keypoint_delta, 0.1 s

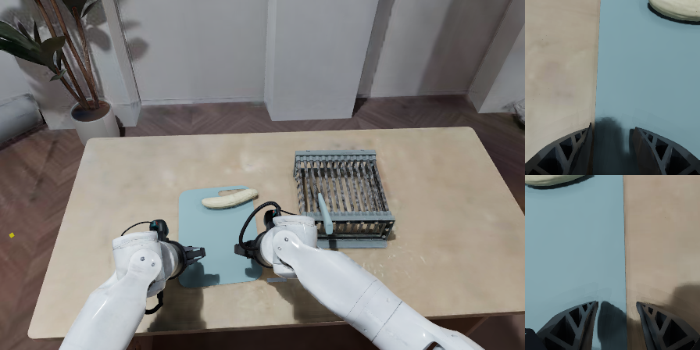R 10 840 488, -24 86 46, 97 21 13, 31. L -169 825 462, 11 84 53, 97 -20 13, 31. Camera 864, 2 75 66, 100 -2 0

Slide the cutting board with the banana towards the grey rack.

R498511500506502501497500499 L494517505497503496506501497
